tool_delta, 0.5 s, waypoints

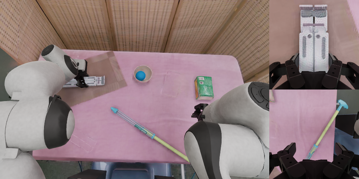R 240 571 80, -1 100 -3, -5 -4 -100, 85. L -300 847 416, 25 97 1, 6 -1 -100, 61. Camera 869, 1 92 39, 100 -1 0

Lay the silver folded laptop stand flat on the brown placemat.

L506491501501501501460
